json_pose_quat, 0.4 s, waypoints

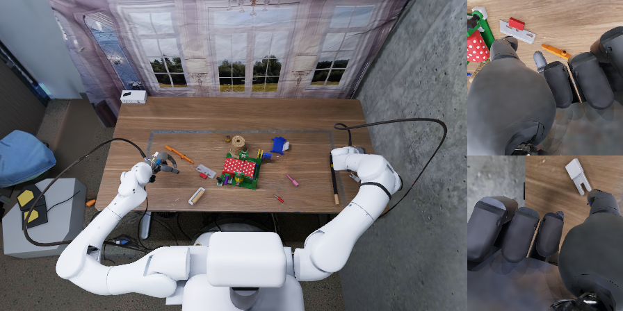R 526 -578 80, -39 -41 -82, -72 69 0, 40, tips -69 -136 234, -66 -186 235, -26 -135 139, -12 -144 129, 5 -151 122. L 449 290 183, -17 -40 -90, 82 44 -36, 28, tips -69 149 218, -68 186 218, -32 147 125, -13 153 117, 9 153 118. Camera -107 31 1335, 48 0 -88, 1 -100 1
{"right": {"position": [0.526, -0.578, 0.080], "rotation": [0.275, 0.375, -0.877, 0.118], "gripper": 0.040, "thumb": [-0.069, -0.136, 0.234], "index": [-0.066, -0.186, 0.235], "middle": [-0.026, -0.135, 0.139], "ring": [-0.012, -0.144, 0.129], "little": [0.005, -0.151, 0.122]}, "left": {"position": [0.449, 0.290, 0.183], "rotation": [0.023, 0.477, 0.849, -0.225], "gripper": 0.028, "thumb": [-0.069, 0.149, 0.218], "index": [-0.068, 0.186, 0.218], "middle": [-0.032, 0.147, 0.125], "ring": [-0.013, 0.153, 0.117], "little": [0.009, 0.153, 0.118]}}

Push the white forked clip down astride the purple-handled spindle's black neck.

{"right": {"position": [0.513, -0.604, 0.048], "rotation": [0.282, 0.370, -0.878, 0.117], "gripper": 0.039}, "left": {"position": [0.449, 0.292, 0.181], "rotation": [0.023, 0.475, 0.850, -0.227], "gripper": 0.030, "thumb": [-0.068, 0.150, 0.218], "index": [-0.068, 0.185, 0.218]}}
